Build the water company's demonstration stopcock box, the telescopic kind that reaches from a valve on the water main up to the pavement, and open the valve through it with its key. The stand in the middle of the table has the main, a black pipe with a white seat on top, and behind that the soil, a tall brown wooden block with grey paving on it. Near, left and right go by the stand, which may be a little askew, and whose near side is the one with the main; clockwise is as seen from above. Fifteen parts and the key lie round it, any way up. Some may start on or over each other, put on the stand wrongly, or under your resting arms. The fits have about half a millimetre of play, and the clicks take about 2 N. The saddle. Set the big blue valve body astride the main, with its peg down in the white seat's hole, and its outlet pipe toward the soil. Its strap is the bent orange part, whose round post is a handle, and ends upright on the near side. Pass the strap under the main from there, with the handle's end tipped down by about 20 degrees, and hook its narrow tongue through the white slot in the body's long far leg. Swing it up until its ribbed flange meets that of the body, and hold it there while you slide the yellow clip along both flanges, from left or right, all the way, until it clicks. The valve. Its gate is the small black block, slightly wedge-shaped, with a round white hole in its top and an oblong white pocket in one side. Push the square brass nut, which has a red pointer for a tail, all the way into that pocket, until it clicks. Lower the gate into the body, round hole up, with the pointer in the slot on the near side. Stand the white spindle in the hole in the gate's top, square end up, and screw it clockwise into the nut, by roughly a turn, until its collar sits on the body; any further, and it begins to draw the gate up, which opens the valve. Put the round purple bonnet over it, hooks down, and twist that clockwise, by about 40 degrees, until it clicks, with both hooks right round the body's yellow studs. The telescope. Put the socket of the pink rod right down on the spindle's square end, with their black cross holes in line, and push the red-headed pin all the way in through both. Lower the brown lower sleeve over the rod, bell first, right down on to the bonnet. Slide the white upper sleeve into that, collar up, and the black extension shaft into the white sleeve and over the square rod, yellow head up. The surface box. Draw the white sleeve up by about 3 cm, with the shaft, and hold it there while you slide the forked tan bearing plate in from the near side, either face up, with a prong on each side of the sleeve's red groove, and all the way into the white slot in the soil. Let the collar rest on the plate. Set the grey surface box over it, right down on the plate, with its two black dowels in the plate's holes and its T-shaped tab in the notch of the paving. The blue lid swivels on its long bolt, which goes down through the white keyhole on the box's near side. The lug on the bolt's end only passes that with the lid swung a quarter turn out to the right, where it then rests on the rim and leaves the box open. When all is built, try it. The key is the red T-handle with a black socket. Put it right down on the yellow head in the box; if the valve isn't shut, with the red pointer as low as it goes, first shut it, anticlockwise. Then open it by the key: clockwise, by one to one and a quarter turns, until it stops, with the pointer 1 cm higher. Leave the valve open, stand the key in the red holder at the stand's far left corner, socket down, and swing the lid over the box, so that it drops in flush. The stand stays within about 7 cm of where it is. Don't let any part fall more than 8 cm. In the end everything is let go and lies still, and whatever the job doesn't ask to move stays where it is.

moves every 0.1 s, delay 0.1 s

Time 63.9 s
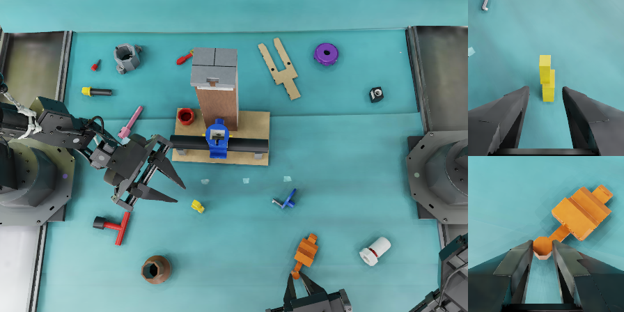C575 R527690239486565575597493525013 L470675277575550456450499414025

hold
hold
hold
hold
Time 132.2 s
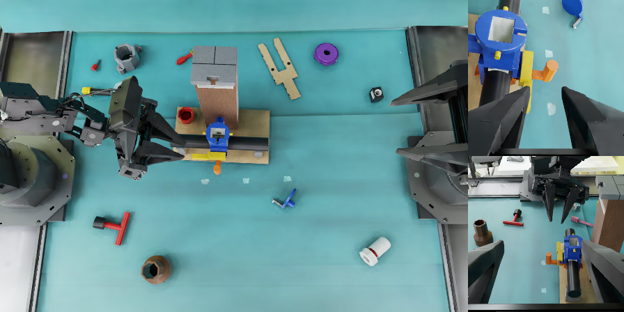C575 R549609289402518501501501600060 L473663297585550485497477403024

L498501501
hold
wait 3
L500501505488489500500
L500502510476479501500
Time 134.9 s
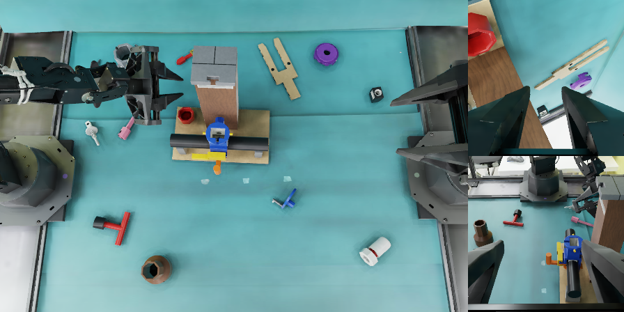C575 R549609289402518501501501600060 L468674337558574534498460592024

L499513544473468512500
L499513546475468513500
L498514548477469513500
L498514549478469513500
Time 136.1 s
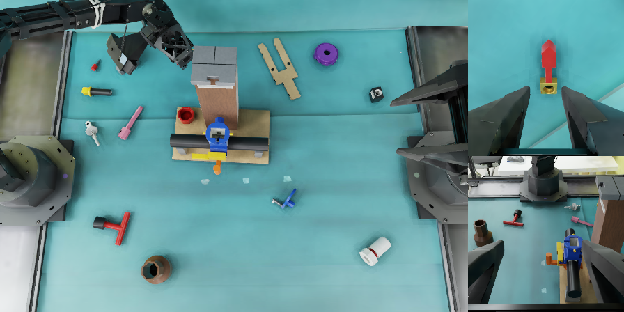C575 R549609289402518501501501600060 L466687365518597513441500581024

L502497502
L501497501
hold
hold
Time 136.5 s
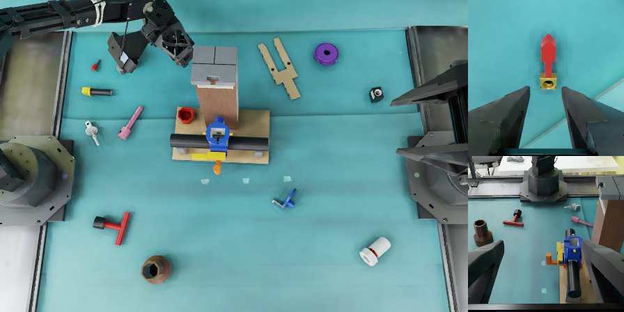C575 R549609289402518501501501600060 L467686365518597513441500581024

hold
L501502501
L501504501501501500500
L501506501
L500508500
L500509499
L499511498
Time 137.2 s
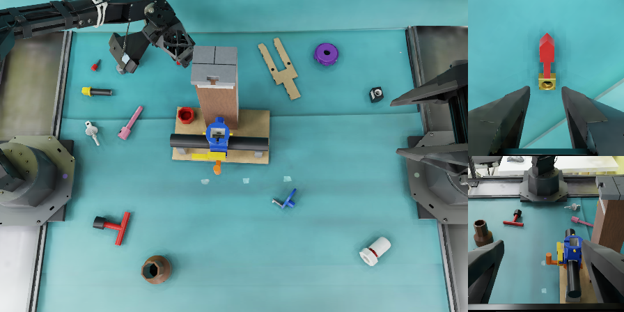C575 R549609289402518501501501600060 L467688366519597514441499581024

L498510497
L498511496
L497512497
L497511497
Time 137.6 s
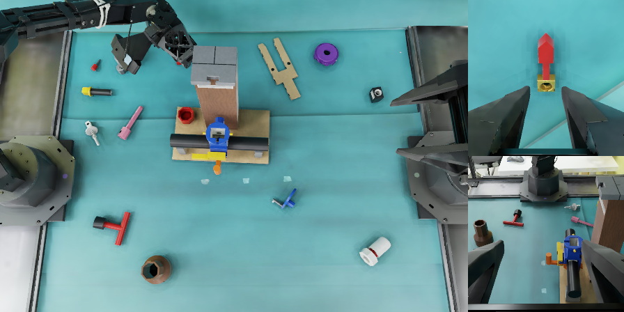C575 R549609289402518501501501600060 L468689367519597515441499581024

L497512497
L497514497
L497512497
L497512497
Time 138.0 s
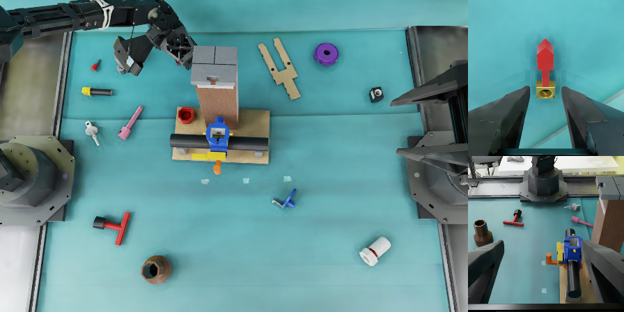C575 R549609289402518501501501600060 L468692367519597515441499581024

L498512497
L498511497
L497509497
L497508496
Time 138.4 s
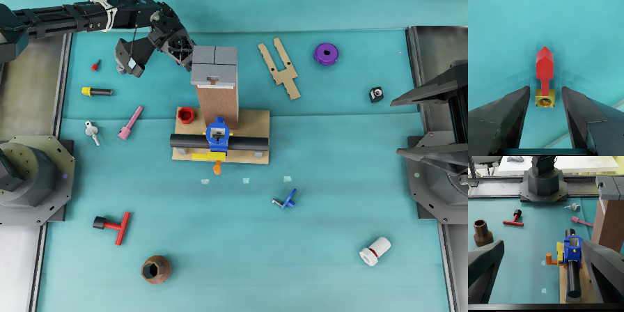C575 R549609289402518501501501600060 L468694367519597515441499581024

L497509496
L496510496
L496509496
L496509495
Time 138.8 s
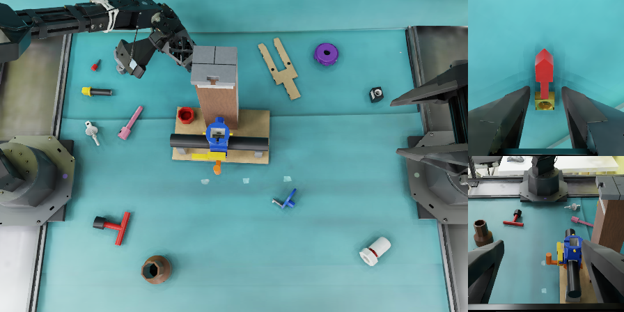C575 R549609289402518501501501600060 L468695367519597515441499581024

L496509495
L500500500500500500500
hold
hold
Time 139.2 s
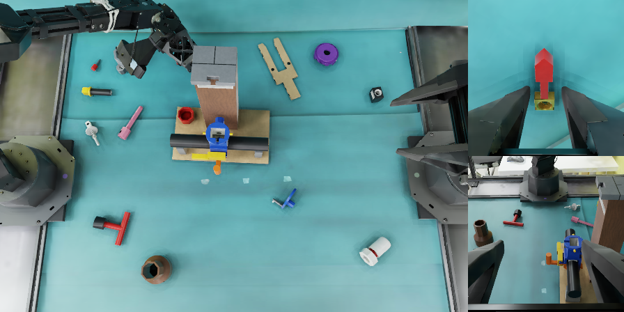C575 R549609289402518501501501600060 L469695368520597516441499581024

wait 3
L500500500500500500475
L499500500500500500475
L499501500500500500486
L499501499500500500486
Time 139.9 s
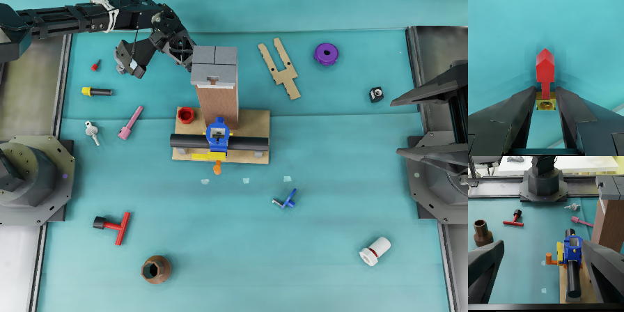C575 R549609289402518501501501600060 L469695368520597515441499580015

L500500500500500500486
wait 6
L500500500500500500514
L500500500500500500514
L500500500500500500511
L500500499
hold
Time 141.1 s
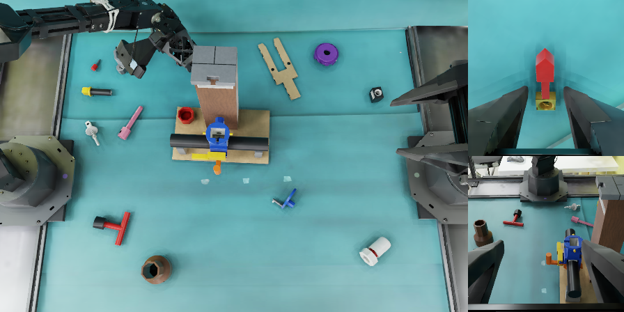C575 R549609289402518501501501600060 L469695368520597515441499580027

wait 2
L498496498
L498492498
L498487498
L498483498
L498480499
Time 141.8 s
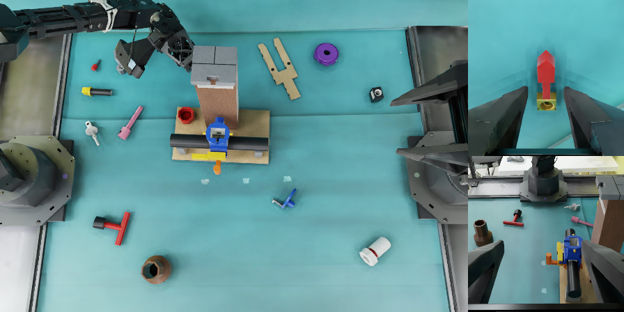C575 R549609289402518501501501600060 L468694367519597515441499581028

L497480499
L497480499
L498480499
L499485499
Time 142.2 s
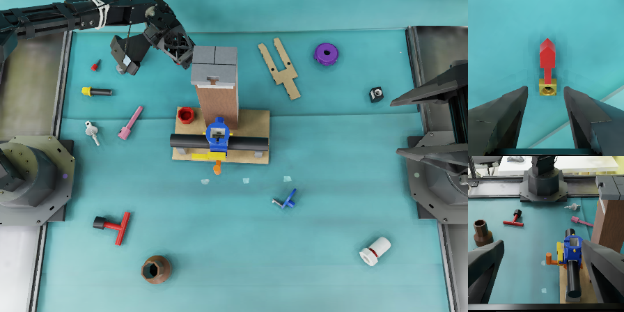C575 R549609289402518501501501600060 L467689366519597515441499581028

L499490501
L499494501
L500495502
L500495501
L500495501
L500496501
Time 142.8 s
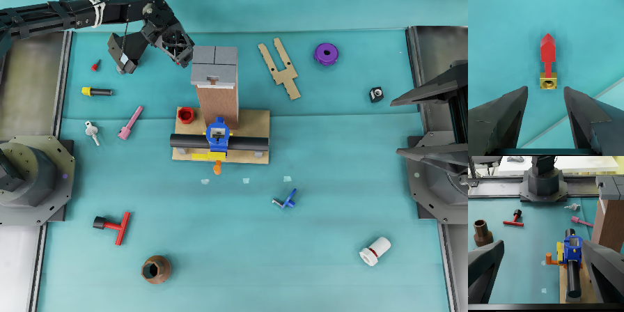C575 R549609289402518501501501600060 L467687366519597515441499581028

L500498501
L500498501
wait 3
L500503501
L501506500499501500500
L501509500
L500511500
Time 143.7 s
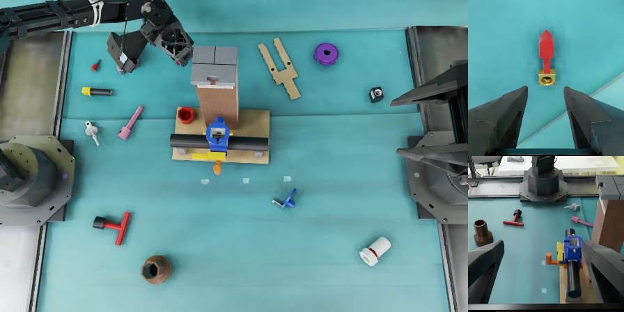C575 R549609289402518501501501600060 L467686366520597515441499580028

L502513501
L503515502
L503513501
L503511502
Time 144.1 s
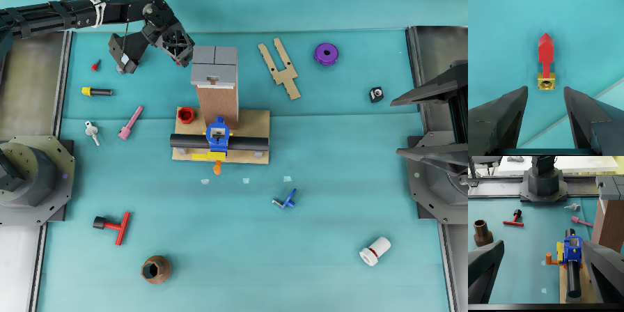C575 R549609289402518501501501600060 L467688366520597515441500580028

L504511502
L504510503
L504512502
L504512502
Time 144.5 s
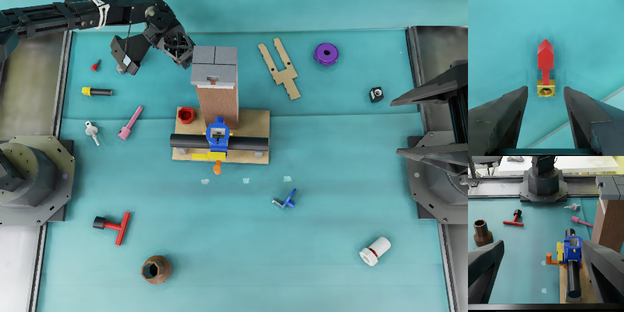C575 R549609289402518501501501600060 L467690366519597515441500580028

L503511503
L505511503
L504512502
L504511502
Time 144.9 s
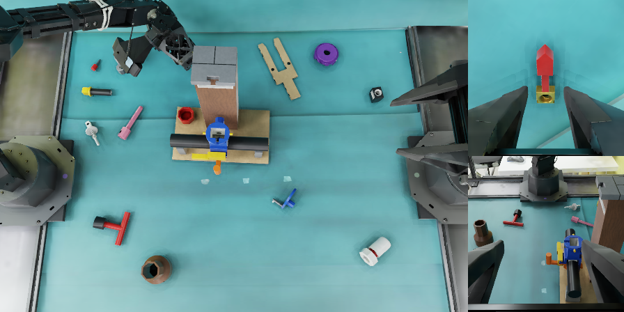C575 R549609289402518501501501600060 L467693367519597515440500580028

L502511501499501501500
L501511499
L501511498
L500510500
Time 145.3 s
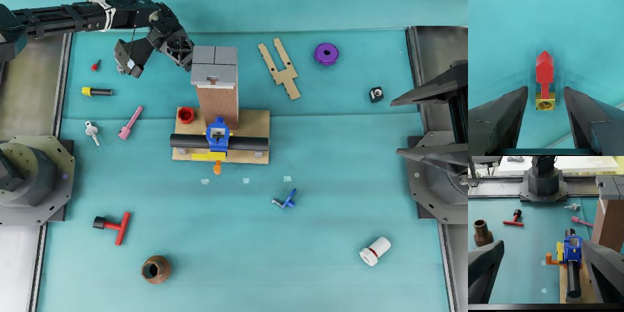C575 R549609289402518501501501600060 L468694367519597514440500580028

L500510499
L500512498
L500511498
L500512497
